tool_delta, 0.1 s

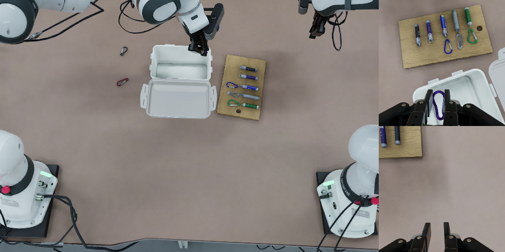R 457 964 804, 1 100 0, 20 0 98, 23. L 59 970 728, 29 95 -8, -37 3 -93, 21. Camera 1123, 1 91 41, 100 -1 0

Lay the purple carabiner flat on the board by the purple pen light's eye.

R500500500500500500501 L541484515500505493479
